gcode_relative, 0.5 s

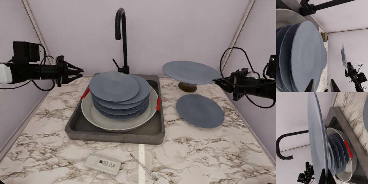R 359 -307 258, 75 57 -35, -31 -17 -94, 3. L 431 249 240, 52 -79 -33, 3 -38 93, 24. Camera -79 1 563, 77 -1 -64, 0 -100 2

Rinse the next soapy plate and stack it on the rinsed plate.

T1 G91 G1 X-21.1 Y-72.9 Z-105.0 A-0.4 B1.0 C-6.6 S0.0
T2 G91 G1 X-2.5 Y1.2 Z-21.6 A1.0 B3.8 C0.5 S24.1
